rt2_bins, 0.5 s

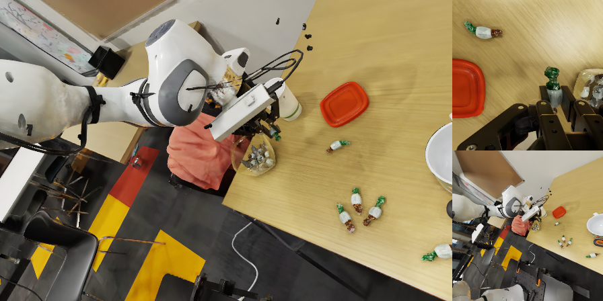R 573 -75 116, -1 2 -100, -54 84 2, 19. Camera 229 -514 604, 37 71 -60, 26 -70 -67

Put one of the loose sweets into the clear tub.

0 126 175 132 128 128 130 254
